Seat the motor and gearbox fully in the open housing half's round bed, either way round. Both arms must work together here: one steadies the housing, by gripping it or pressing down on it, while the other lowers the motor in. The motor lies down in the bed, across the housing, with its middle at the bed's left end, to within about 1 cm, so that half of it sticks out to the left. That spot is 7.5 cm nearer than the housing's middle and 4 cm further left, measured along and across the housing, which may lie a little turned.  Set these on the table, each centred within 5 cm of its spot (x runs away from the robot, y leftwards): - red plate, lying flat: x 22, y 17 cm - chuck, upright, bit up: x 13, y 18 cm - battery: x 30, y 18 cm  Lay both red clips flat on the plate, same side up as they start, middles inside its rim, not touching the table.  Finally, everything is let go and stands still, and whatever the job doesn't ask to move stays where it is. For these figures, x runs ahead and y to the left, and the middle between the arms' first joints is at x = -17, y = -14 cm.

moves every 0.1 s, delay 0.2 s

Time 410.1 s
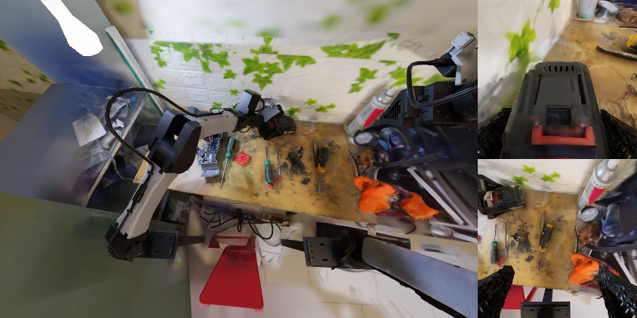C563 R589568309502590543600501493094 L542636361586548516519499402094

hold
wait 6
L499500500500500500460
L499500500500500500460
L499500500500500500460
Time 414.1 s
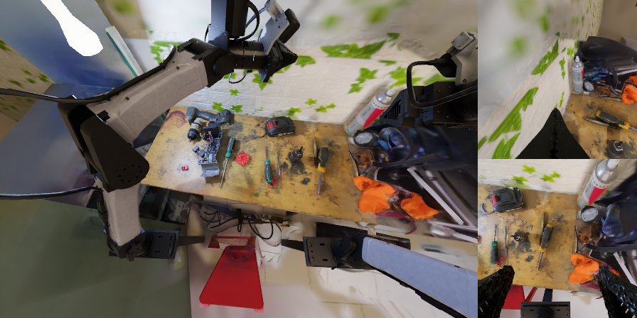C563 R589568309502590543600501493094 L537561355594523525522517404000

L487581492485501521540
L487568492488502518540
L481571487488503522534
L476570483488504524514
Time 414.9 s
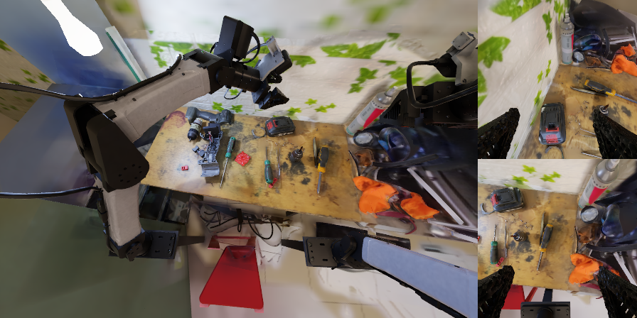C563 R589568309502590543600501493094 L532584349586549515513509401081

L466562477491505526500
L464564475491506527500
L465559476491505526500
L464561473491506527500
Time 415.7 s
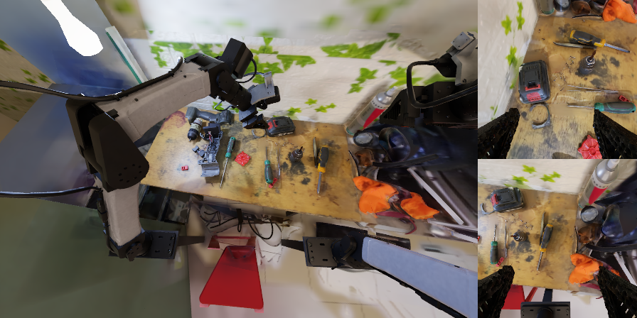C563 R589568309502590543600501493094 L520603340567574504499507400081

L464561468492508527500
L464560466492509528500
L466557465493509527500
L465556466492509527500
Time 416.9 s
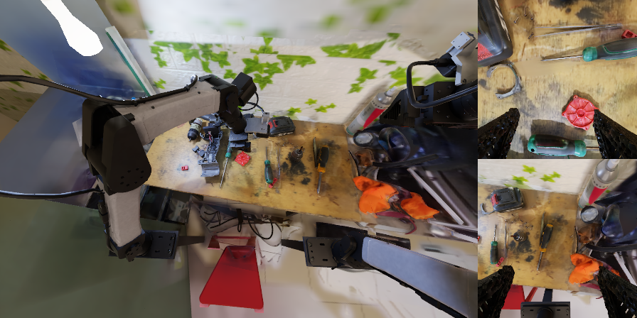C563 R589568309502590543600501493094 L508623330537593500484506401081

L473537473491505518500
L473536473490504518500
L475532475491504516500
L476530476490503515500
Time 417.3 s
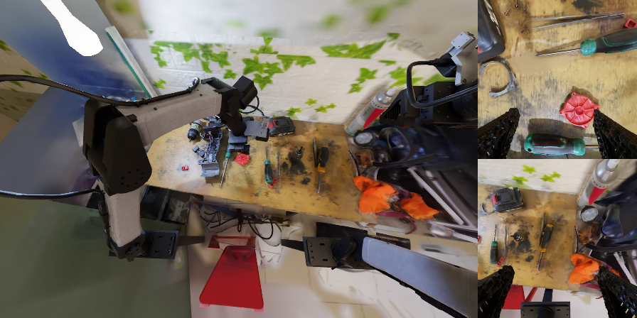C563 R589568309502590543600501493094 L507625329534594500482507402081

L476530476490503514500
L477529477490503514500
L477529477490502514500
L480525479491502512500
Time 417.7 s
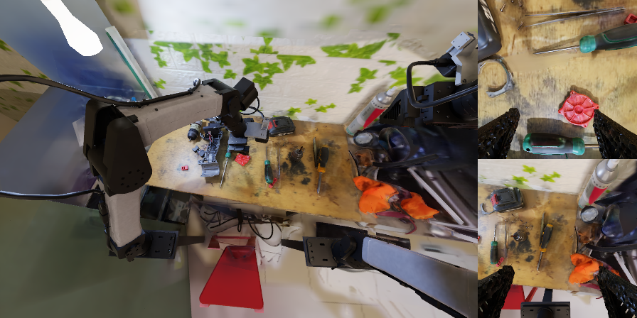C563 R589568309502590543600501493094 L506626329532595500481506402081

L484521482492502510500
L487516487493501508500
L492508492495500505500
L496502496498500502500
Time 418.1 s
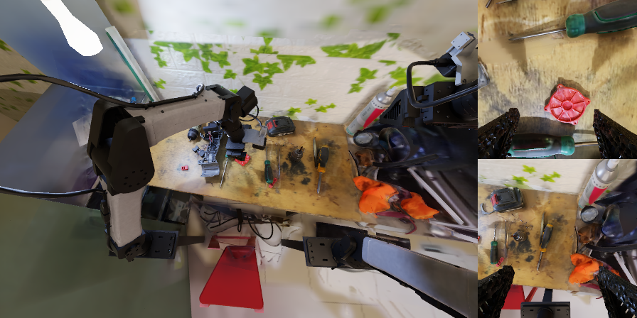C563 R589568309502590543600501493094 L502632324523597493479498402081

L499498499
L501497501
L501497501
L501497501
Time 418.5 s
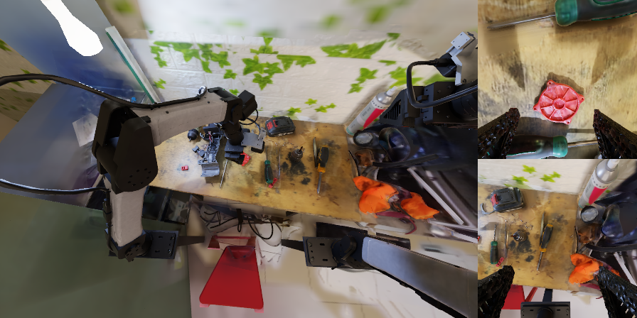C563 R589568309502590543600501493094 L500633323521597491479496402081

L501497501
L501497501
L501497501
L501497501
L501497501
L501497501
L501499500501506498500
L501500500501512498500
L501502499501517497500
L502503498501520497500
L502504498501522496500
L502506498500522496500
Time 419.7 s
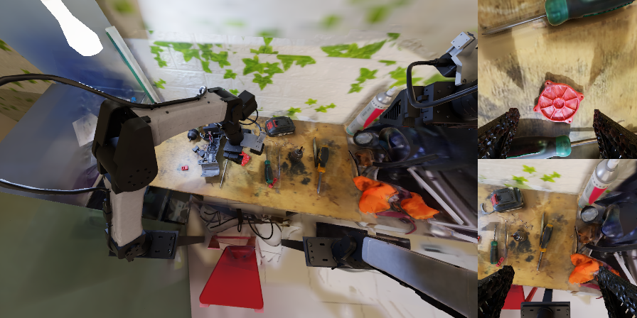C563 R589568309502590543600501493094 L500633323520597491466498406081

L503507498499522496500
L503508498499522496500
L503510499498516497500
L503511499498510498500
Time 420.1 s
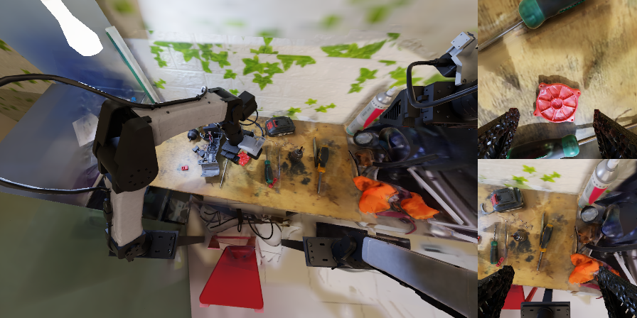C563 R589568309502590543600501493094 L500634322520597489447501415081

L504512500497505498500
L504511500497502498500
L504509501498501498500
L504507501498500498500
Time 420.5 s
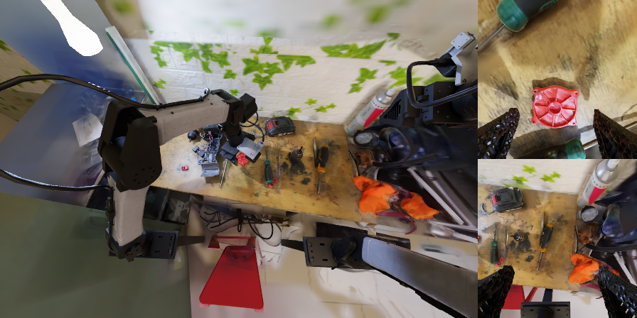C563 R589568309502590543600501493094 L500636322520597487440501420081

L504507502498500498500
L504507502498500498500
L504507502498500498500
L504505502
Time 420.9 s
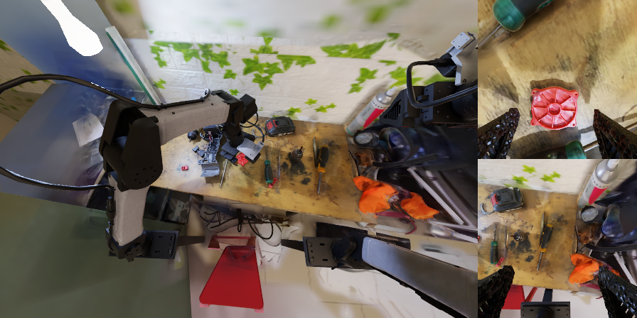C563 R589568309502590543600501493094 L500636321519597486439501421081

L504502503
L505498503
L504497504
L503498504
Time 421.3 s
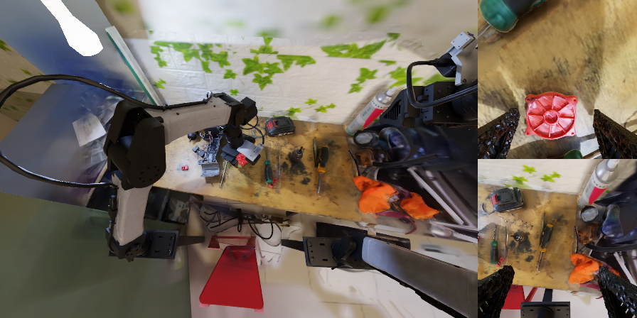C563 R589568309502590543600501493094 L500638320520597483439499421081

L502499503
hold
hold
hold
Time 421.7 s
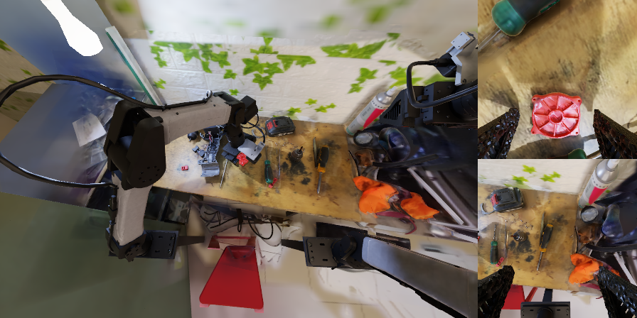C563 R589568309502590543600501493094 L501638321521596485439501421081

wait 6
L499504500
L499507500
L499507500500500500460
L498506498499500501460
L497505497499500501460
L496505497499500501460
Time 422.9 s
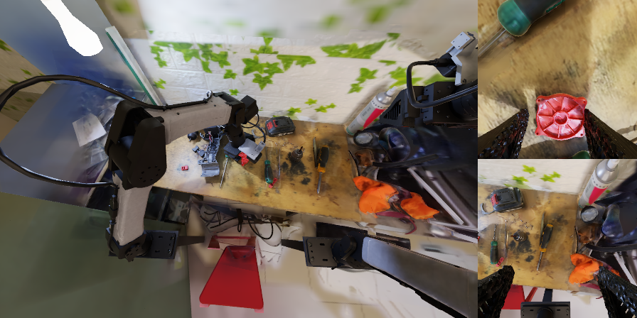C563 R589568309502590543600501493094 L502638322522596486439502421047

L496505497499500501460
L496505497499500501460
L496490497499499501490
L496475497
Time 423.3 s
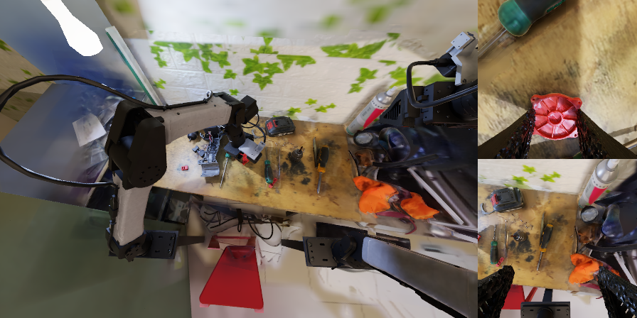C563 R589568309502590543600501493094 L502638322522596486439502421046

L496474497499498501490
R494506506499505501500 L489462499499495501490
R488513512499510503500 L481453500499492501490
R485518517498513504500 L474445501499490501490
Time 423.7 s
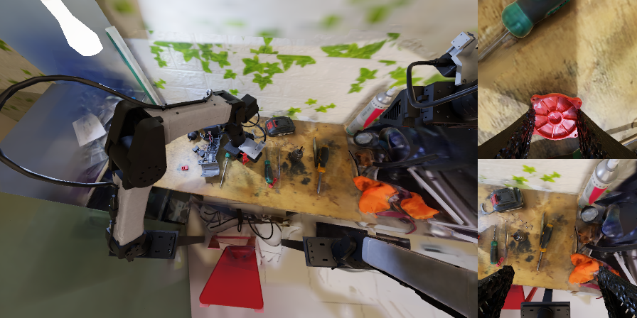C563 R589568310502590543600502492094 L502637322522596485439502421046

R486520521498517504500 L466443504501488500490
R488520525499520504500 L460445506502488499490
R488521525500521503500 L456454504501488499490
R488521525500522503500 L450468499498488501490
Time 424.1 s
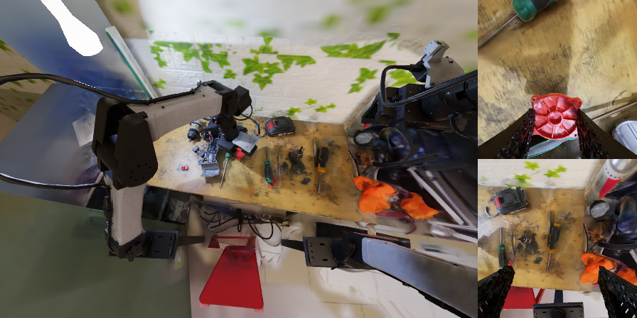C563 R581574314501592539598506483094 L494627326523596488446502416046

R487520526501523504500 L449478497497489502490
R487520527501523504500 L450482496497490501490
R487521526501523504500 L451481497499491501490
R487521526501523504500 L452480498500491500490
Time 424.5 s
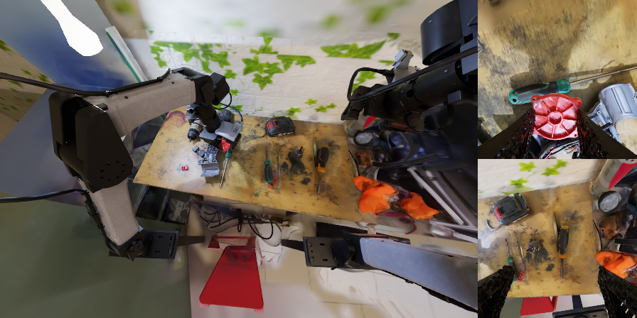C563 R575581320503593536593510466094 L479623329524597489458501409046

R487521525501522504500 L454479500501492499490
R486521525502522504500 L454481500501492499490
R486522525502522503500 L455482500501492499490
R485523525502522503500 L456483500501492499490
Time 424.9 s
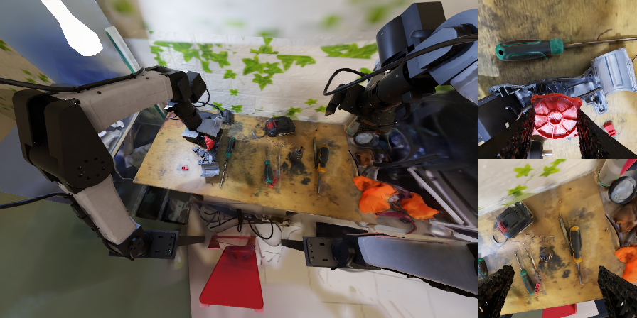C563 R569587327504594534585514449094 L464622332525597491468499405046

R485523525502522503500 L457483500502493499490
R485523525502522504500 L457483500502493499490
R485522525503521504500 L457483500502493499490
R485521526504521504500 L457486500502493500490
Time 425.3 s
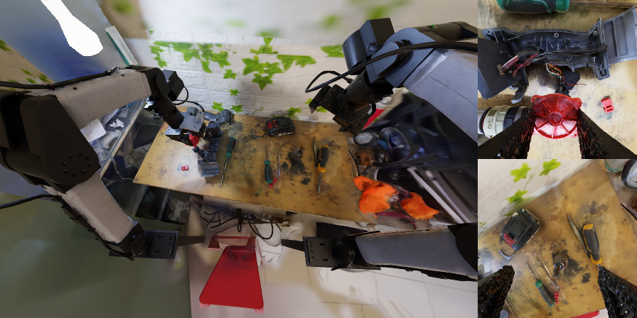C563 R563595333506594532574518435094 L449622335525597494479499402046

R484520527504521503500 L458489499501493500490
R483520527504521503500 L459491498501493500490
R482520529505522503500 L463501498501493500490
R482517531507522504500 L467512498501492500490
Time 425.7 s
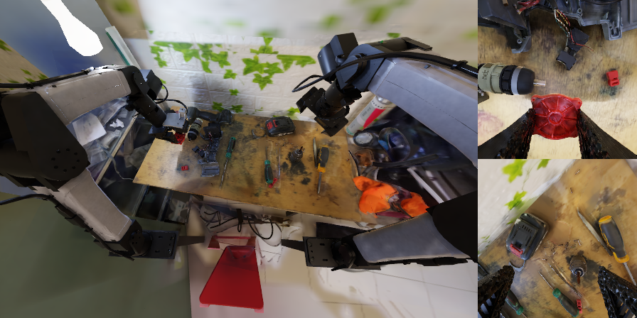C563 R557603339507595530560520423094 L435623338526596497489500401046

R483513531507521503500 L473518499501493500490
R482514531508521503500 L484520501502496500490
R482514530507521503500 L493521503
R484514527507520502500 L499522501
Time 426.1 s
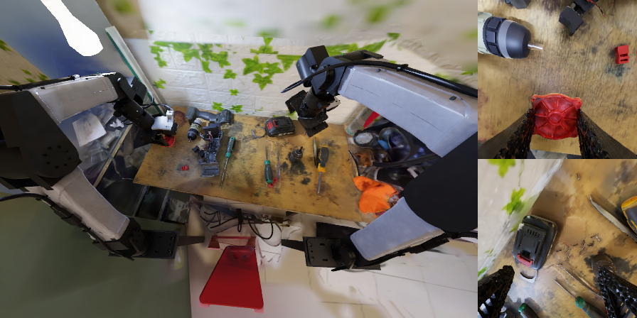C563 R551610346508595531544525414094 L425628338527596500498500400046

R489509522506516501500 L501517500
R493507519506514500500 L501510500
R494505517505512500500 L500505500
R494505517505510500500 L500504499
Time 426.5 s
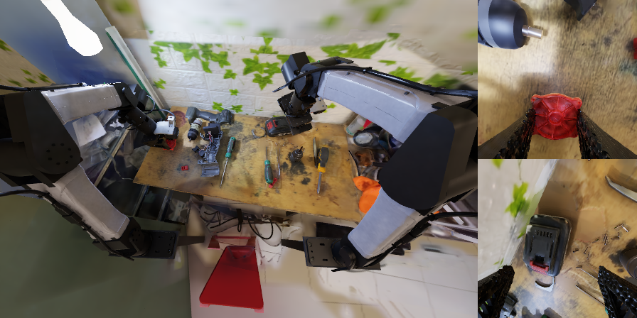C563 R546615351509594533530529409094 L425634338527596500498501400046

R494506515504509499500 L501505497
R495505513503508498500 L501505495
R495504513503507498500 L501504495
R495504512503507498500 L500503495
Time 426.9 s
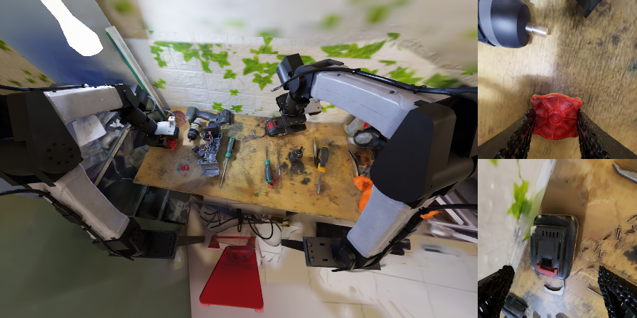C563 R544617354510593534522531408094 L425635339527596502498502400046

R496505510503506498500 L501503496
R497505509503505498500 L501503495
R499503508502504498500 L500503495
R500502507502503497500 L500502495
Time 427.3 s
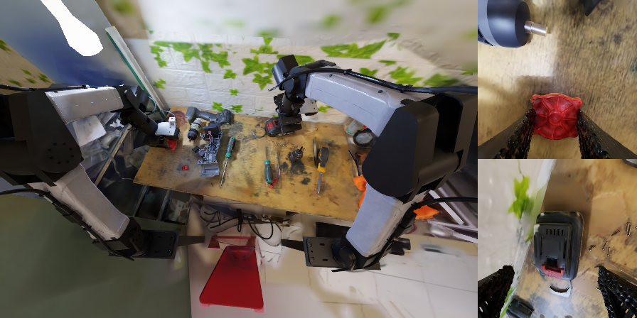C563 R542619356511593535518533407094 L425636339527596502498503400046

R501501507502503497500 L501502495
R501501506502502497500 L501501495
R501501506501502497500 L501501495
R501501506501502497500 L501501495
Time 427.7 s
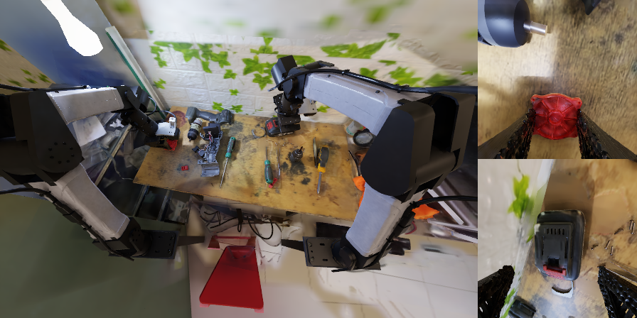C563 R542619356511593535516533407094 L425636339527596502498502400046

R501502504501501497500 L500500496
R501502500 L500499497
L500498499
hold
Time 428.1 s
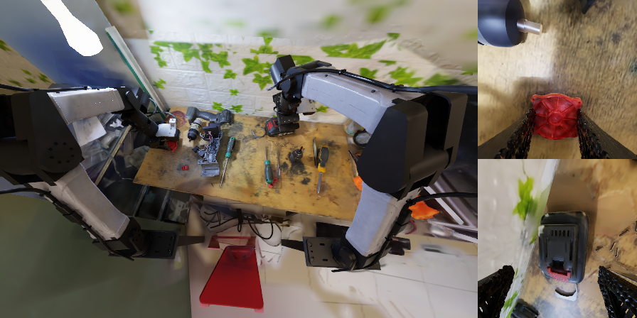C563 R542619358513592537516534408094 L425637338527596501498501400046

L500498499
hold
hold
hold
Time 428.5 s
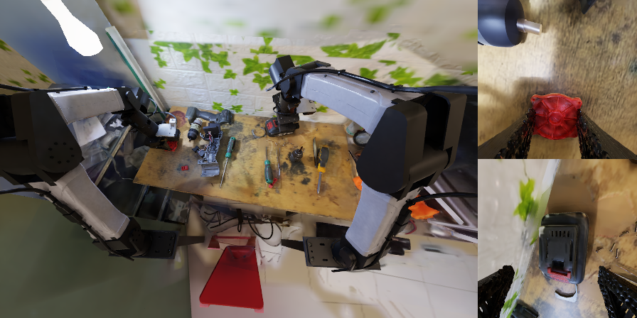C563 R542619358514592537516535408094 L425637338527596501498501400046

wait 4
L500503499
L500508499
L500508499500500500531
L500507499500500500531
L500505502501500500526
L500505503
L500505503
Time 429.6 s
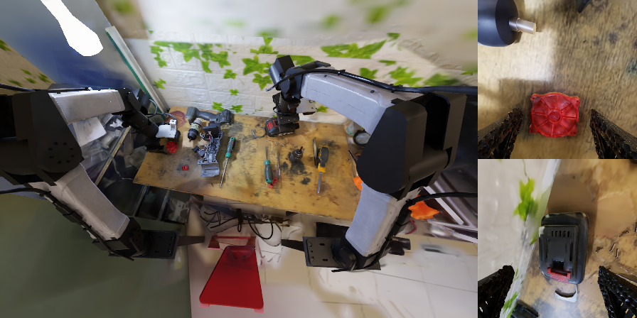C563 R542619358514592537516535408094 L425637337527596499498500400076

L500505503
L499489504501499500500
L500474504501498500500
L500473504
L500462503501490499500
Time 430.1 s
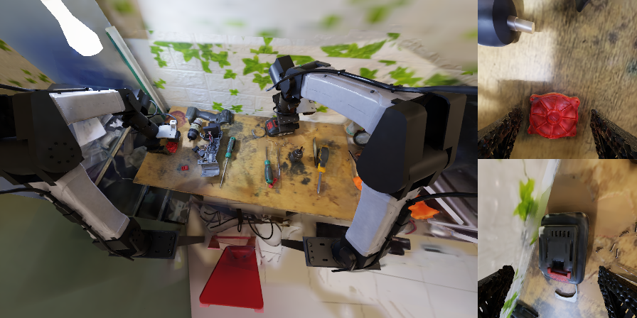C563 R542619358514592537516535408094 L425637337527596499498500400076

L500454500501482498500
L500444499501475497500
L499438501502471496500
L499438501502469495500
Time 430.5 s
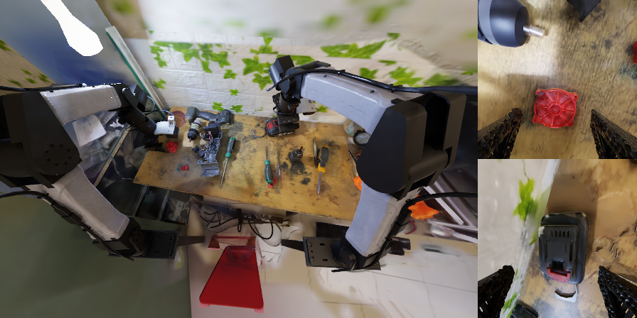C563 R542619358514592537516534408094 L425630337526596502507500400076

L498441498501468494500
L498443496501468494494
L498443495501468494494
L497442495502468494500
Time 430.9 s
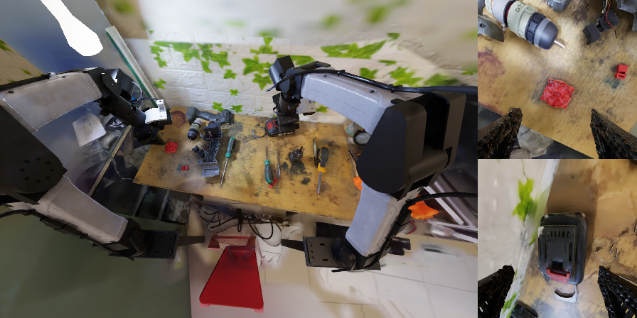C563 R542619357514592537516534407094 L424616338527596511534501406074

L497442494503468494500
L495442492503468494500
L494443491504467494500
L492444489504467495500
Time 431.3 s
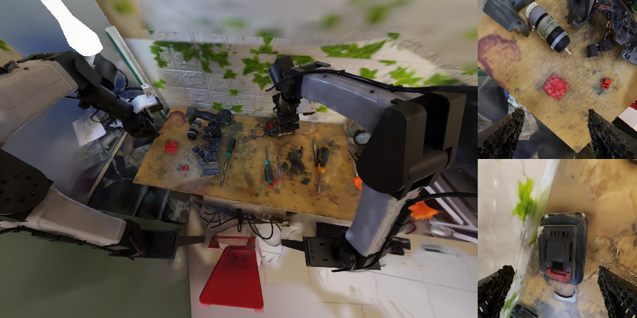C563 R542619357514592537516534407094 L424603336526595520559501419070

L491445487504468495500
L488447484505468496500
L484449482505467497500
L481452478505467498500
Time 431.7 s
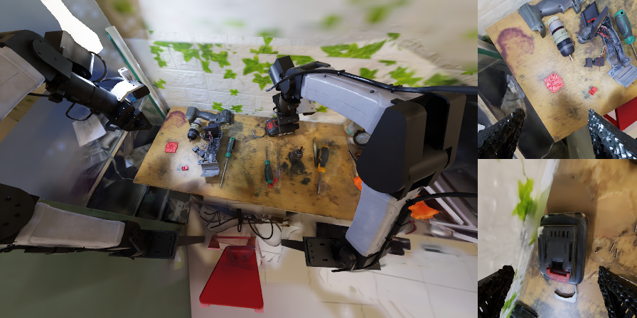C563 R542619357514592537516534407094 L422590333524593529579499438070

L479453477506467499500
R499511503 L479457477506469500500
R499520505 L481461479506472500500
R498526507500499500500 L483465482506475501500
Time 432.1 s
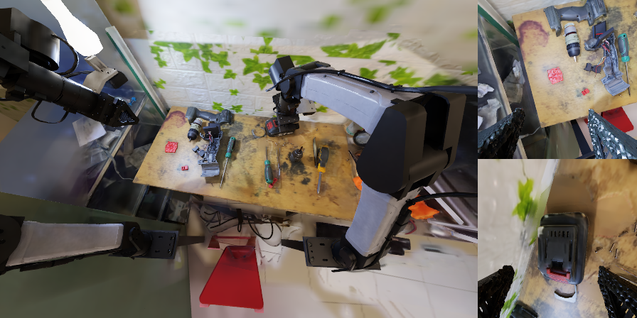C563 R542619357514592537516534407094 L418580326517592536593498463070

R498519507 L486473489505482501500
R498512507 L487475491505484501500
R498508506503499502500 L487476492505486501500
R498508505502499501500 L488475492506486502500
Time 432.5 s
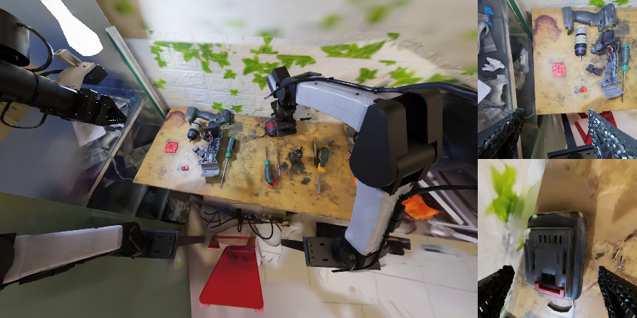C563 R542628358515593534517532407094 L416575322511592538598497479070

R498508504 L489475492507488502500
R498507505 L490475492507489503500
R499508504 L490475493507489503500
R500508503 L489475493507489503500
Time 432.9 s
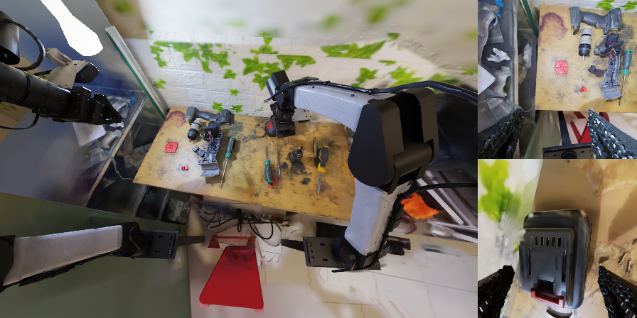C563 R542631358514592535516533407094 L414573320508592539599497487070

R499509503 L490476493507489502500
R499506503 L491478494507491502500
R499502503 L492480496507493502500
R499500503 L492481498507494503500
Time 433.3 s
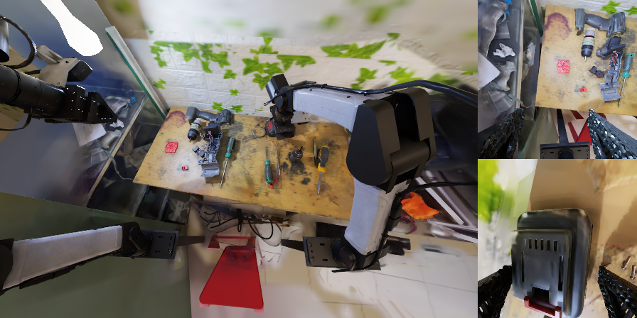C563 R542633358514592535516533407094 L413571319506592539600497493070

R500499503 L493481499507495503500
R500499502 L493481499507495503500
R499499502 L493481499507495503500
L494484499506496502500
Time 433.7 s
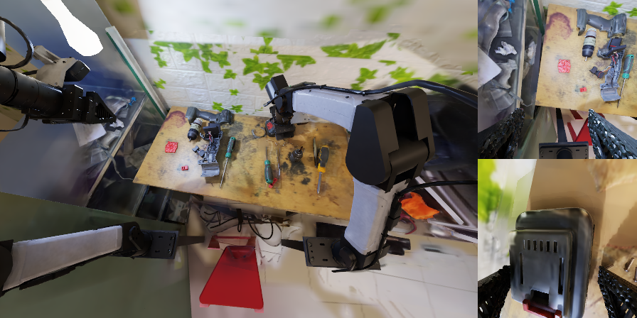C563 R541634359514592536516533407094 L413570318505592540600498494070

L496490499504497501500
L498497500
hold
L500502502
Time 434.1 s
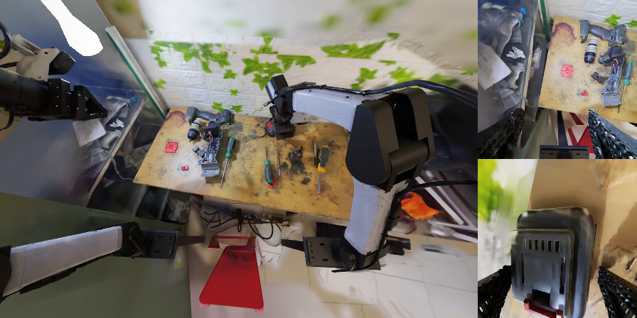C563 R541634359514592536517534407094 L411566318501589545600500498070

L500501502
L500501502
L500501501
hold
hold
L500501501
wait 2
R500500501501500500460
R500500501501500500460
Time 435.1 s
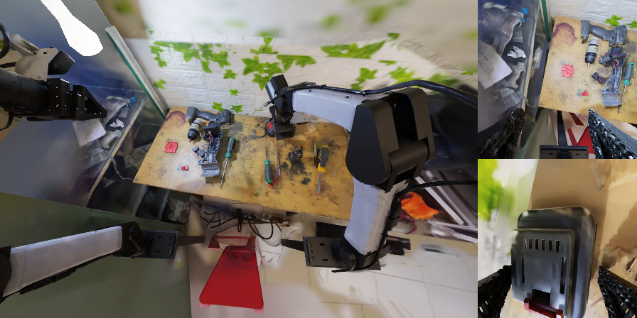C563 R541634359514592536517534407094 L411566318501589545600500498070

R501501499500500500460
R502501498499500500460
R501501498499500500460
R501501497
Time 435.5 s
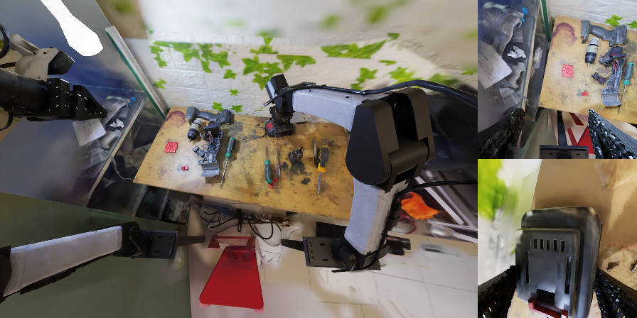C563 R541633360513592537517535408081 L411566318501589545600500498070

R500501497
R501501497
R500501497
R501501498
R500501497
R500501497
R500501497
R501501498
R501501498
R500501498
R500501498
R500501498
R501485498
R500469498
R497450496500495500490
R495430494501491500490
R487428489504486501490
R479426486509483502490
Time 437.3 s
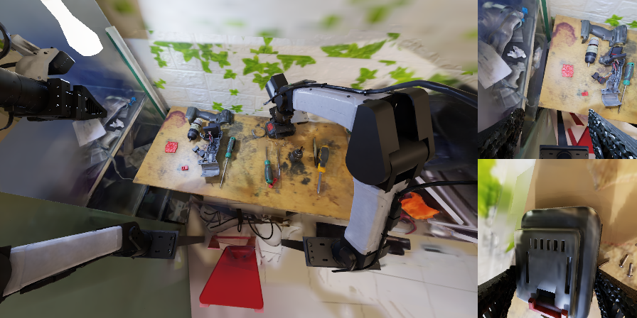C563 R541632356513595529521526406081 L411566318501589545600500498070

R480431494513487503490
R480438496514488503490
R479451491512487503490
R477459484511485502490
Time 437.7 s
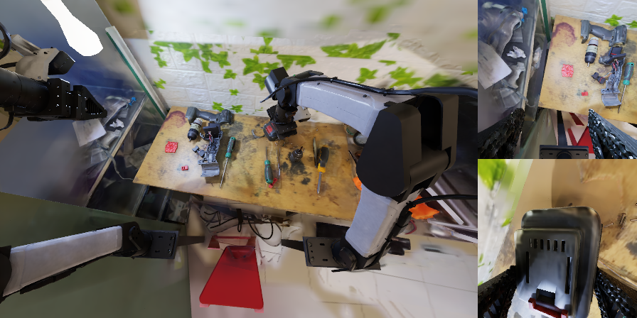C563 R536623349507596529535525409081 L411566318501589545600499498070

R475459485512485503490
R468457487515483505490
R466455490517482506490
R469456494517484507490
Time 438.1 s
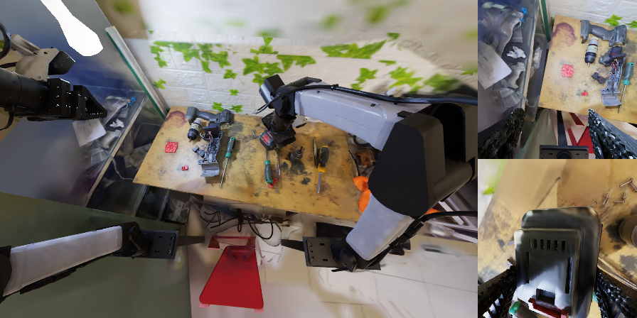C563 R531624337505597524549519415081 L411566318501589545600499498070

R466458495517483508490
R464460494517483509490
R466461496516484508490
R463461493516483509490
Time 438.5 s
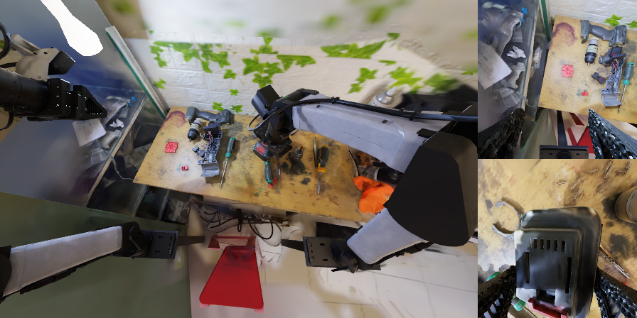C563 R524624327499597524564519425081 L411566318501589545600499498070

R461462493516482510490
R464462494516484510490
R462463493515484510490
R459465492515483511490
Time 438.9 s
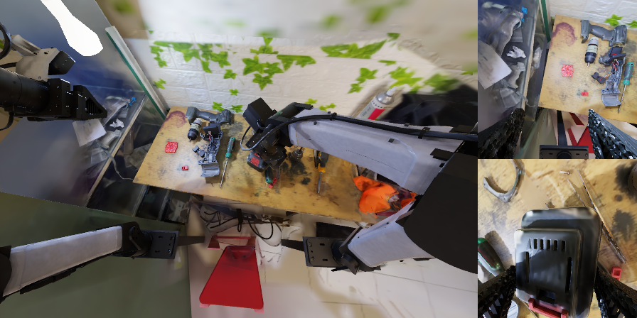C563 R517625316494597522577519439081 L411566318501589545600499498070

R461465494515484512490
R460470492514483512490
R459473492514483513490
R460473496514485513490
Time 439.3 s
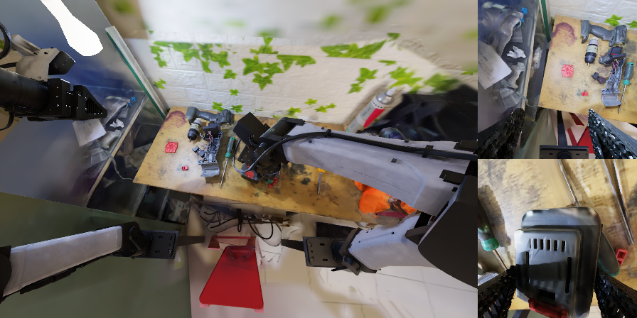C563 R510627307489597520586520453081 L411566318501589545600499498070

R465480504513489513490
R470483513513493514490
R473486519514496514490
R475483521513498513490
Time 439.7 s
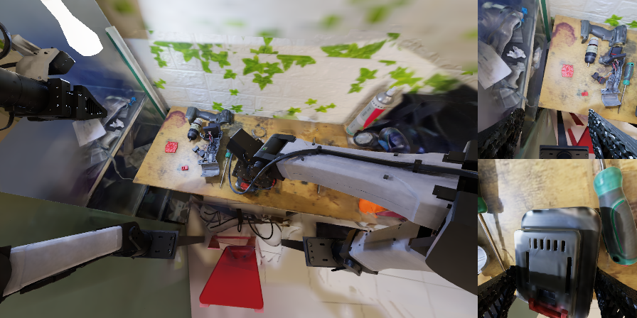C563 R506631300485597518592521466081 L411566318501589545600499498070

R477487520511499511490
R480490518510499510490
R481492517509500509490
R482495516509500508490
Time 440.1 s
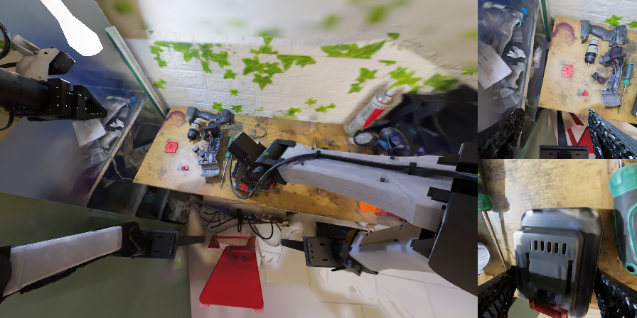C563 R504632301481596521591526469081 L411566318501589545600499498070

R483496515508500507490
R484498514507500507490
R485501513506500506490
R486503512506500505490
